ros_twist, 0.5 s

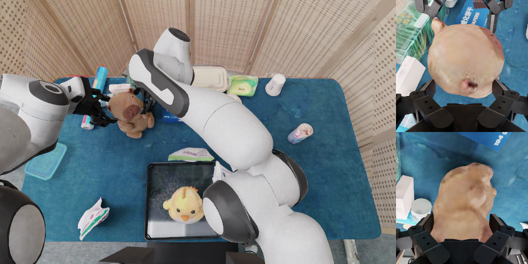R 635 225 130, -26 52 -82, -90 -43 1, 85. L 595 318 137, 24 -52 -82, -91 -41 -1, 85. Camera 251 -15 873, 35 1 -94, 5 -100 1

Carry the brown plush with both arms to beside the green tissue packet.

right_twist: {linear: {x: 0.000, y: -0.001, z: 0.007}, angular: {x: 0.00, y: 0.00, z: 0.00}}
right_gripper: {position: 0.085}
left_twist: {linear: {x: 0.000, y: 0.000, z: 0.007}, angular: {x: 0.00, y: 0.00, z: 0.00}}
left_gripper: {position: 0.085}
